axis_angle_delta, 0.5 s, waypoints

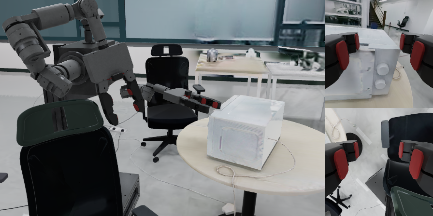R 415 -416 384, 28 2 -96, -66 -72 -21, 106. L 748 54 277, 89 -46 -10, -45 -89 5, 106. Base. Camera 799 -1547 847, -19 92 -34, 98 20 0

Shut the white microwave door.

right position: 0.0 0.0 0.0; rotation: 0.86 -0.22 0.45 0.1
left position: -6.4 3.6 0.0; rotation: -0.01 -0.01 -1.00 14.3
base: 0.0 0.0 0.0
